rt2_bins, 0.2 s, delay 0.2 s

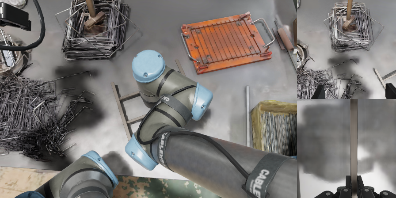R 354 8 45, 4 -10 -99, -91 -41 0, 10. L 379 333 416, 48 -2 -88, -1 -100 1, 88. Camera 64 -12 775, 41 8 -91, 9 -99 -4

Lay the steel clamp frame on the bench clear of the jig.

0 128 128 121 133 131 128 255 128 128 128 128 128 128 0
